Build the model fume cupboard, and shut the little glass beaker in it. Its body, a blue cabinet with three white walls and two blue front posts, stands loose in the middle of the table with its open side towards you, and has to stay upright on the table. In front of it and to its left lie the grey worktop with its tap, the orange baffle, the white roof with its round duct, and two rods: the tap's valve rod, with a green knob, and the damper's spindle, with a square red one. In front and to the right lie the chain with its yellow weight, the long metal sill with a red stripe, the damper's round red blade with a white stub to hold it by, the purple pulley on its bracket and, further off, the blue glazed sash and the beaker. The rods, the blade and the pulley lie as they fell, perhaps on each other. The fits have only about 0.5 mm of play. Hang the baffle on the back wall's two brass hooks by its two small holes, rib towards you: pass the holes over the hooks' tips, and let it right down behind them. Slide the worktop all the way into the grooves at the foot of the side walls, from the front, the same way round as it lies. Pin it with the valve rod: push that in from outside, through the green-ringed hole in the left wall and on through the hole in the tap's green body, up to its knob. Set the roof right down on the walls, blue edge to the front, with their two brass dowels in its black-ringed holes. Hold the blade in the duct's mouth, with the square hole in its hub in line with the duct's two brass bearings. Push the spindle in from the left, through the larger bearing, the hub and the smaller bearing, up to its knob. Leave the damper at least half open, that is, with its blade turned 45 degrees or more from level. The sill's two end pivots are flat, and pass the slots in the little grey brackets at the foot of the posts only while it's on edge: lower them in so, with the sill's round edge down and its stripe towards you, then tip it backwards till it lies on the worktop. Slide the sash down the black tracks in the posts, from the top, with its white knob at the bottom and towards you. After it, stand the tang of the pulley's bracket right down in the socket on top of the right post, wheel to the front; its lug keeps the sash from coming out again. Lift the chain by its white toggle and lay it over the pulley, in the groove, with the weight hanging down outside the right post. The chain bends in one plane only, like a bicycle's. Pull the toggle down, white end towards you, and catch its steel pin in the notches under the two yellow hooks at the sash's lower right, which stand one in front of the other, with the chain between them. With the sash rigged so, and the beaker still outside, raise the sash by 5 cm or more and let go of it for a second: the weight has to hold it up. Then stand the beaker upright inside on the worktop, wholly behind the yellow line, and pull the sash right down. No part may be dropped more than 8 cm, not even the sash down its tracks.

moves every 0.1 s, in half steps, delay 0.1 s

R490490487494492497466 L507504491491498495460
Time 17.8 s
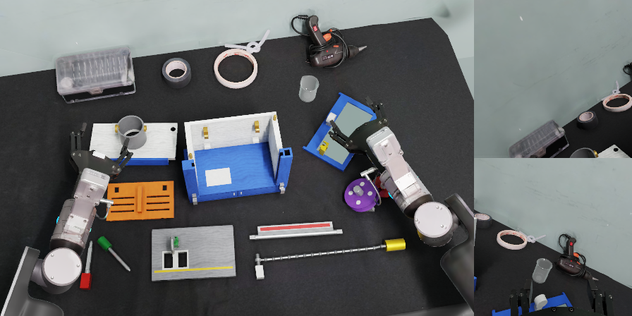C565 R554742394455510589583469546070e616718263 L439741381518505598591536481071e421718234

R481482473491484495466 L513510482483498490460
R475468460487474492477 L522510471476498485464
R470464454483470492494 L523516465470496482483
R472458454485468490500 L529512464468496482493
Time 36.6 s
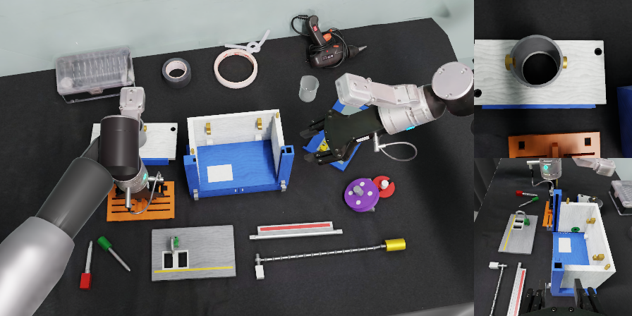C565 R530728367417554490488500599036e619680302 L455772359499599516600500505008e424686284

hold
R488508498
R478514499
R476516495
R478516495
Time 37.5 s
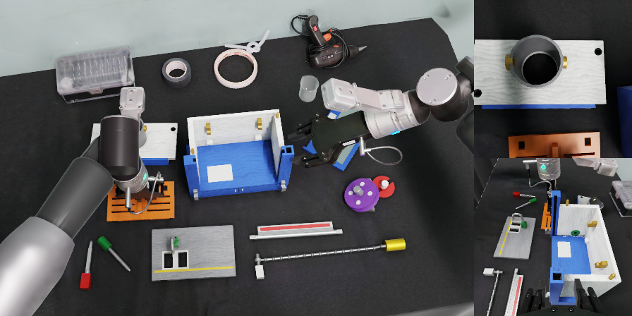C565 R525731367416554491489500599036e617681303 L455772359499599516600500505008e424686284

R486508498
R484508496
R488506496
R494506497498500500475
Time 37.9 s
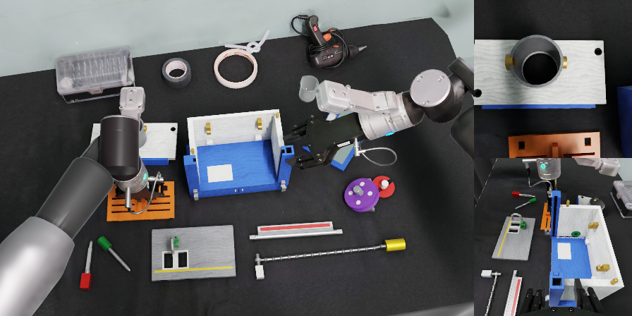C565 R523732367416554491489499599036e616680304 L455772359499599516600500505008e424686284

R498504498498500500475
R499504496498500500483
R498502498500500500493
R498502498500500500493
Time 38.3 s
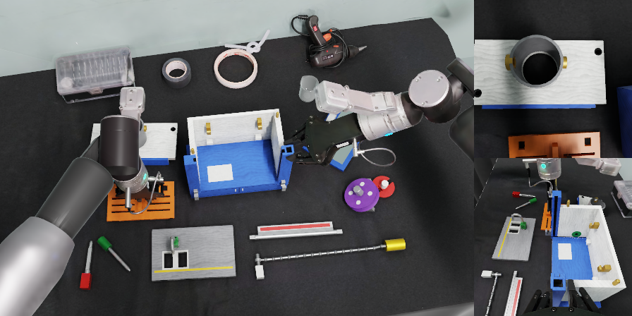C565 R523732366416554491489500599018e616680304 L455772359499599516600500505008e424686284

R498502498500498500493
hold
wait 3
L500478498502500498493
L500456498504502499493
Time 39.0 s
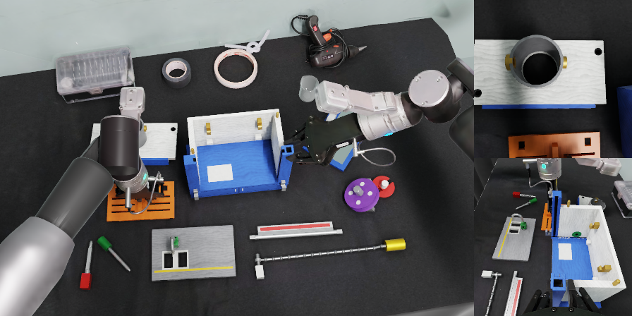C565 R523732366416554491489500599018e616680304 L454772358499599515600500505008e423686283

L503444504521506495493
L507444507536508491493
L505454495538508489493e424488431
L508460489536510489493e433488430
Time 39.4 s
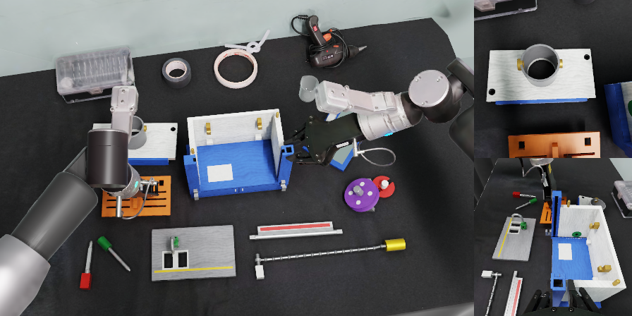C565 R523732366416554491489500599018e616680304 L454763358502595530600497502008e414685275

L510462487536512491493
L516466486536510491493
L524466483536510489493
L527466479536510487493
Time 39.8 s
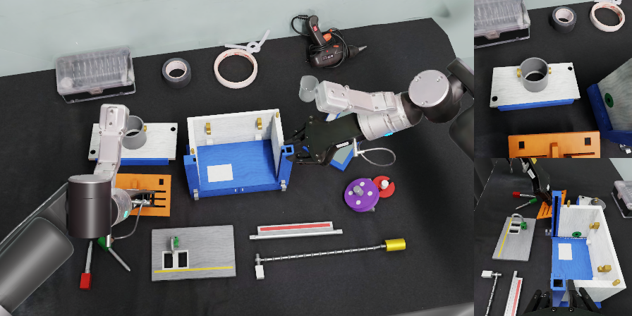C565 R523732366416554491489500599018e616680304 L455757356510584553599492493008e403683261

L531466476536510487493
L536468473536512487493
L547472468534512486493
L549476466534510486493
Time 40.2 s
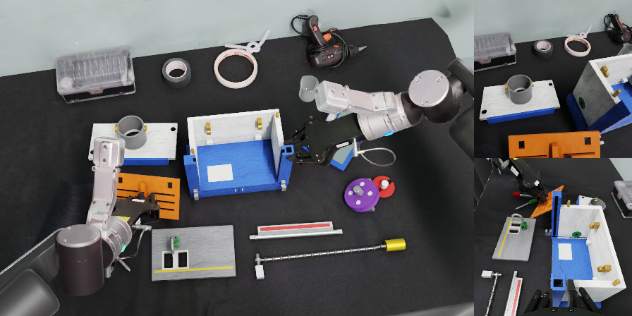C565 R523732366416554491489500599018e616680304 L460750353521566572598487484008e397682248

L559478466534510486493
L564480462532508486493
L572482463530508484493
L575484466530506484493
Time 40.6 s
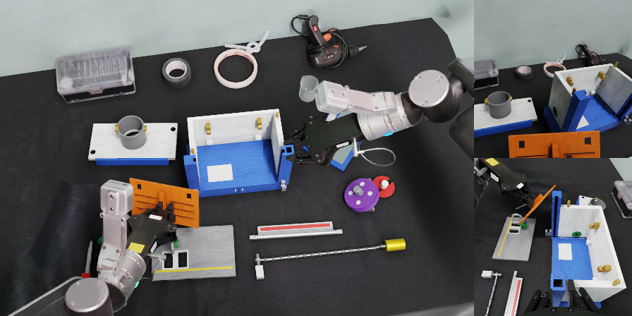C565 R523732366416554491489500599018e616680304 L471746347530544585595484475008e395683240

L554492477519504491493
L559494480517502490493
L566484487528498490493
L569492481522500489493
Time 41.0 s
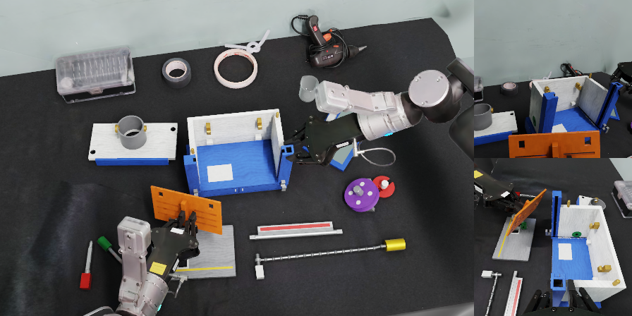C565 R523732366416554491488500599018e616680304 L482744343533526591594484471008e398690240

L566500491519496491493e543570510
L570494505525490491493e563584514
L564496505519490491493
L556500522519484494493
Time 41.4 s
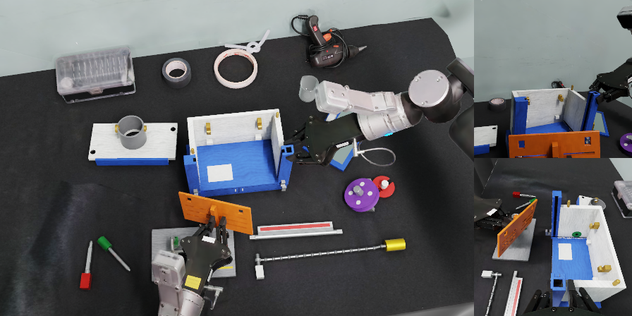C565 R523732366416554491488500599018e616680304 L494744341529509595595484472008e408704243

L553502541524476499493
L551504557522472503493
L533504567517470506493
L514500577517470510493
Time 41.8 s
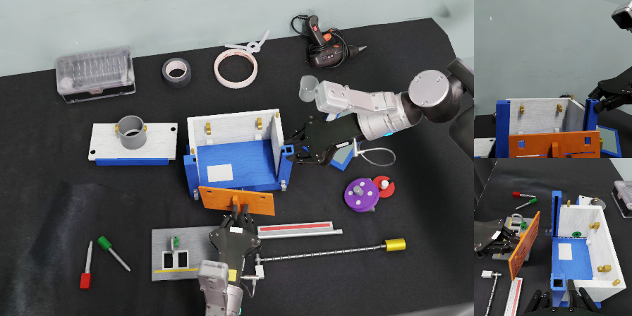C565 R523732366416554491488500599018e616680304 L503746350512495599599489487008e426718249

L502500577515470512493e602536522
L496496558509480507493e572526504
L493500552504484503493
L493500556505486505493
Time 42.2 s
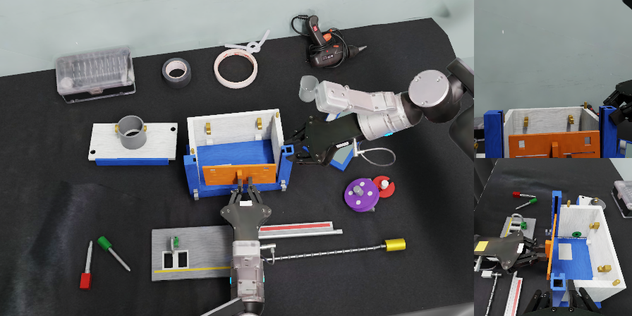C565 R523732366416554491488500599018e616680304 L503747362496488599600497504008e444724253

L496492558507488505493
L495490550506490503493e547502514
L496488542504494501493e533502507
L496494532
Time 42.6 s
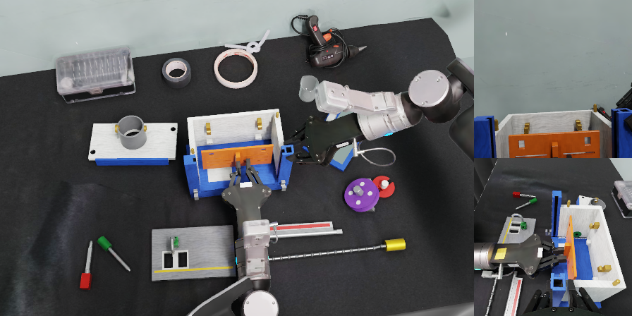C565 R523732366416554491488500599018e616680304 L503748370489485598599501511008e452725257

L497494526
L497488524
L499488522
L499488522
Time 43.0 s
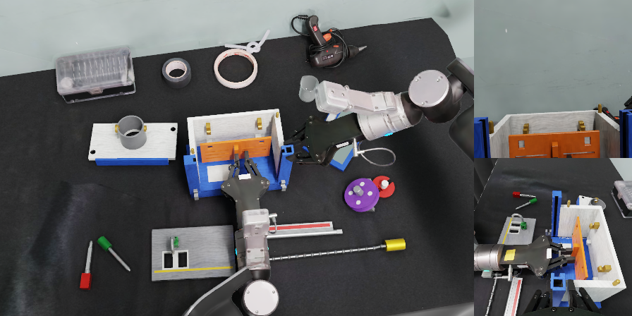C565 R523732366416554491488500599018e616680304 L502749375488486598599501512008e455724258

L499488522
L499486520
L500486514
L501486510
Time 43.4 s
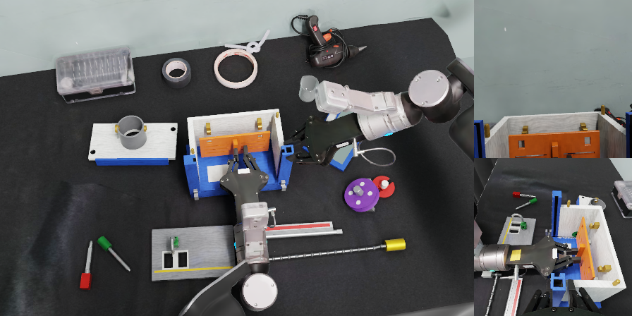C565 R523732366416554491488500599018e616680304 L501749378488486598599501512008e456724260

L501488508
L501488506
L503488506
L503488506
L501490504
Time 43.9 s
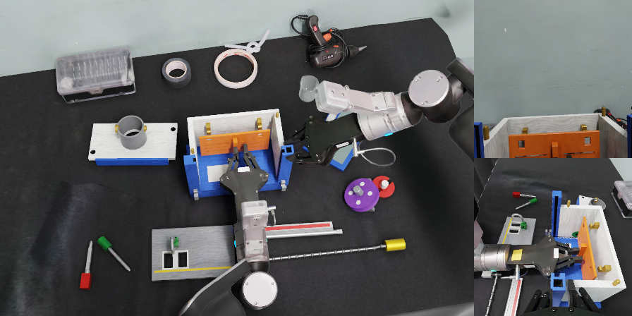C565 R523732366416554491488500599018e616680304 L501748378488485598599500512008e456724260

L500494502
hold
hold
hold
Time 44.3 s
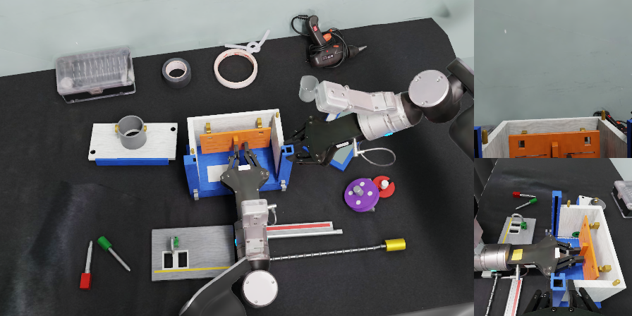C565 R523732366416554491488500599018e616680304 L502747379488485598599500512008e456724261

hold
L499500506
L499502510
L497502508
L499500504
hold
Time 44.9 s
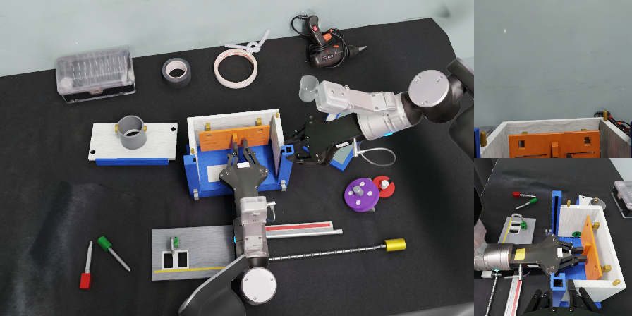C565 R523732366416554491488500599018e616680304 L501747380488485598599500512008e457723261

L502502502
L502502502
L500500502
L500500502
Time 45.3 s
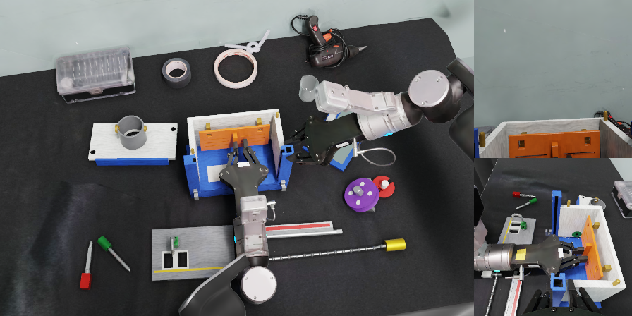C565 R523732366416554491488500599018e616680304 L501747380488485598599500512008e457723261

L499500504
hold
hold
L499500504
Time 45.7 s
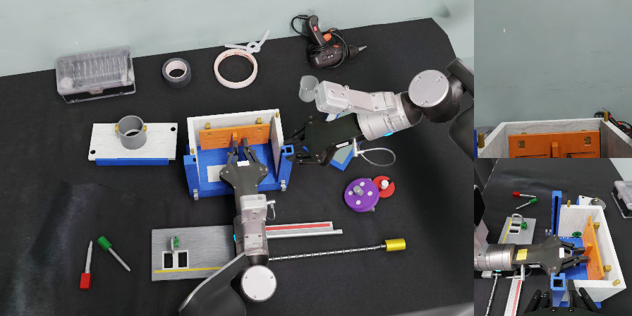C565 R523732366416554490488500599018e616680304 L501747381488485598599500512008e457723262

L499500508
L499500510
L499500510
L499502506
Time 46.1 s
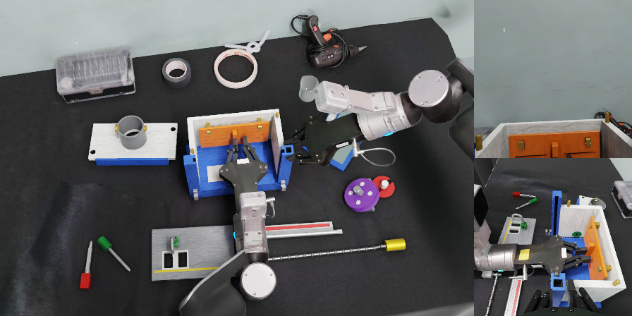C565 R523732366416554490488500599018e616680304 L501747382488485598599500512008e458723262

L500506502
L500508500
L500512500
L500510500e499496508
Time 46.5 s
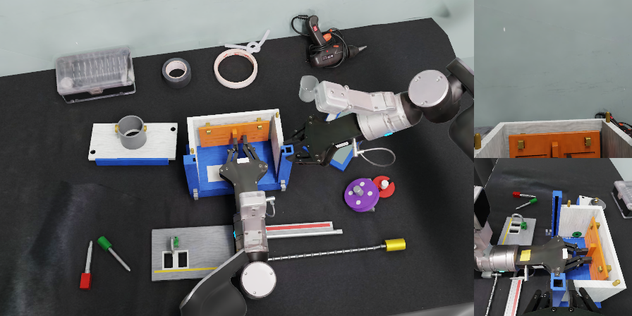C565 R523732366416554490488500599018e615680304 L501748383488484598599499512008e458723263

L500508500e495496507
hold
hold
hold
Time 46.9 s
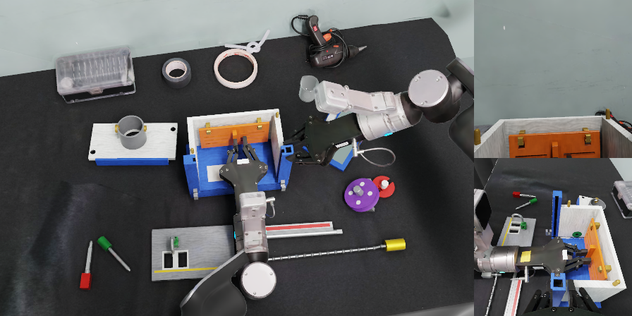C565 R523732366416554490488500599018e615680304 L501749383488485598599499512008e459722264

L500500500500500502514
L500500500500500502509
L500500500500500502507
hold
hold
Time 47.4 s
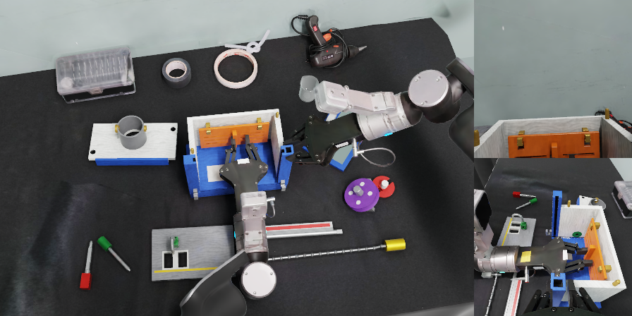C565 R523732366416554490488499599018e615680304 L501749383488485598599500512016e458722263

hold
L503498474
L505496450
L509500431
L508500424496502497500
L506500438
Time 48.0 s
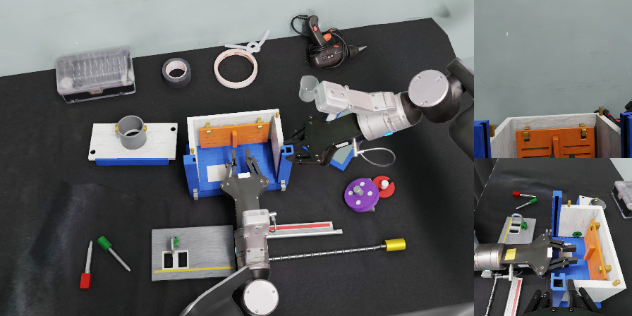C565 R523732366416554490488499599018e615680304 L502748373488484598599501512016e454724258

L498502439488500496500e478520441
L491504432482498498500e476520426
L487508432480496495500
L481510433478498495500
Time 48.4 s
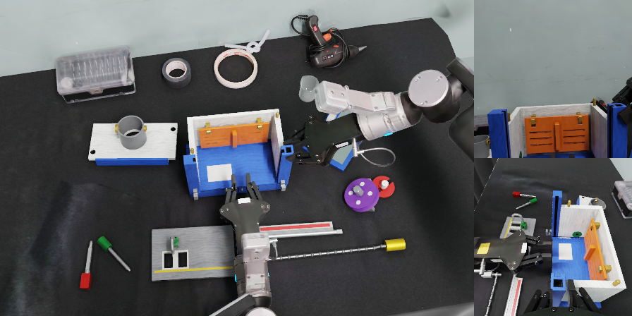C565 R523732366416554490488499599018e615680304 L501748360488493599599501513016e448727248

L475510432474498495500
L474508440476498497500e477506428
L469506443478500495500e480504425
L458516438474498495500
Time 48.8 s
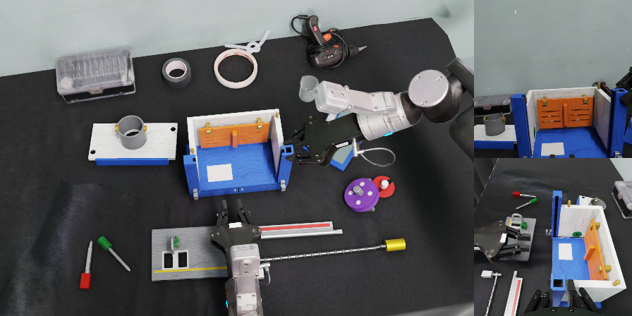C565 R523732366416554490488499599018e615680304 L497749348487509599599501513016e442728237

L456516440476500497500
L457512444478502497500
L451514443476502497500e460480436
L451514445476502497500e462478434
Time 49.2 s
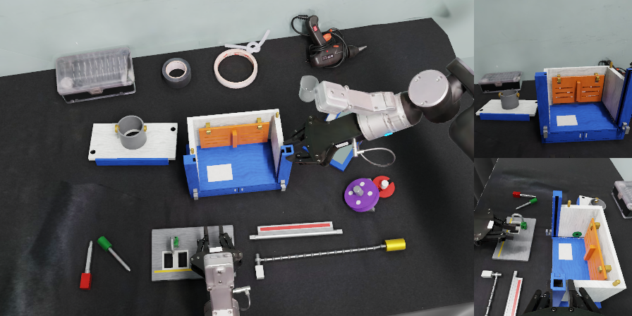C565 R523732366416554490488499599018e615680304 L489752338487525596599501513016e434726227

L450518449476504495500
L455516460480504497500
L460512468486504500500
L471512474488504498500
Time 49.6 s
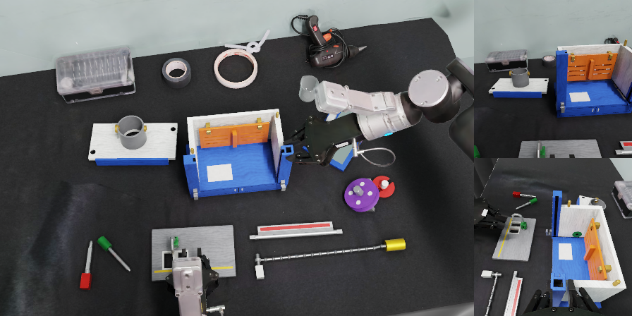C565 R523732366416554490488499599018e615680304 L480756328490540591599501510016e426721217

L478510481490502499500e485484478
L487512494494502499500e496494485
L492518499494502497500
L492520501
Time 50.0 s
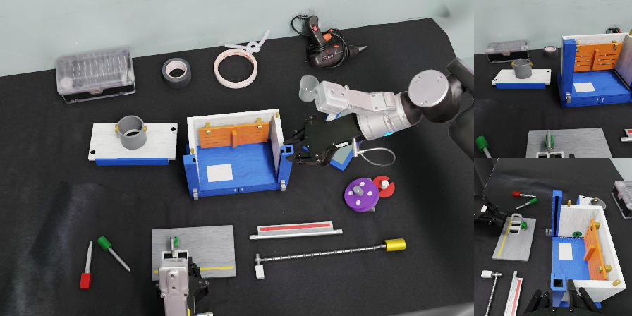C565 R523732366416554490488499599018e615680304 L476758325493547588600500507016e422717214

L492516503496500499500
L494516501
L494514503496502499500
L494514503
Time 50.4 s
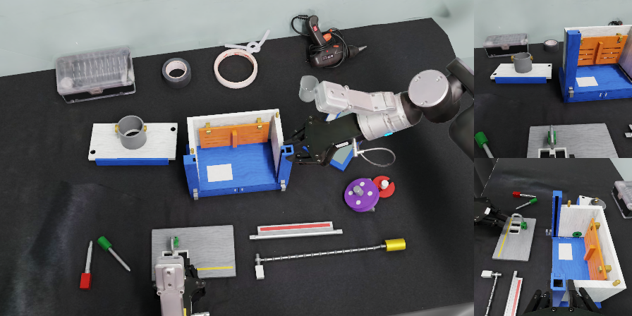C565 R523732366416554490488499599018e615680304 L474762325494549587600500507016e421717214

L493506505
L498504502
hold
hold
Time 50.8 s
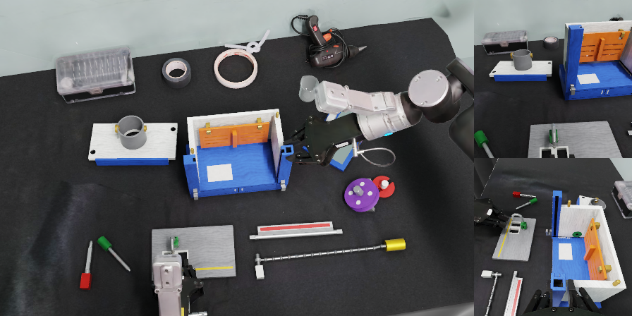C565 R523732366416554490488499599018e615680304 L474763325495550587600500506016e421716214

hold
L499512508
L498522512
L498520512
L501516510
L501514508
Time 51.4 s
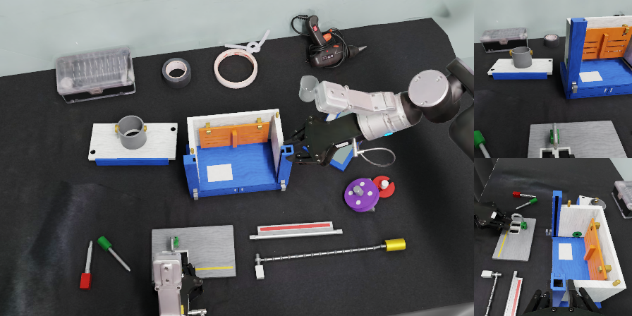C565 R523732366416554490488499599018e615680304 L473767327494550587600500506016e421717215

L501514508
L501510504
L501508504
L501510506
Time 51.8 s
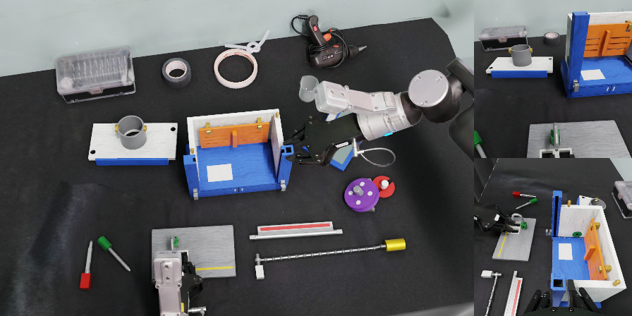C565 R523732366416554490488499599018e615680304 L473769328494550587600500507016e422718216

L503514508
L503508504
L502502500500500500484
L502500500500500500484
